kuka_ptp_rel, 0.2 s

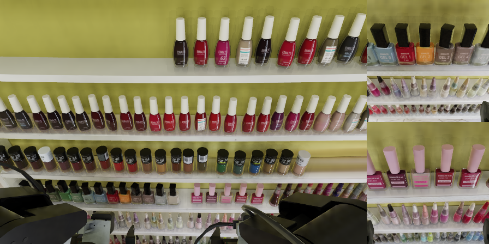R joints 29 132 22 88 27 11, 366 -135 -73, 94 0 -34, 0 -100 0, 97. L joints -22 129 17 89 -20 -9, 357 170 -69, 93 0 -37, 0 -100 0, 97. Camera 66 -16 503, 77 3 -63, 2 -100 -1

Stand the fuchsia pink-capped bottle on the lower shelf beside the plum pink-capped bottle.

R: PTP_REL {A1 -0.02, A2 -0.04, A3 0.04, A4 -0.08, A5 -0.02, A6 -0.02}
R: GRIP(98.2)
L: GRIP(97.9)
